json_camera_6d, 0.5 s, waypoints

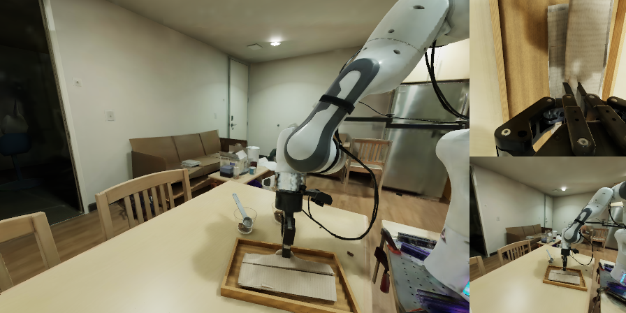R 142 264 508, -8 99 -10, -19 -12 -98, 9. Camera 437, 1 -97 -23
{"arm": {"position": [0.142, 0.264, 0.508], "rotation": [0.979, 0.063, -0.194, -0.186, -0.117, -0.976], "gripper": 0.009}}

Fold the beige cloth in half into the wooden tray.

{"arm": {"position": [0.151, 0.278, 0.524], "rotation": [0.977, 0.051, -0.207, -0.205, -0.030, -0.978], "gripper": 0.032}}
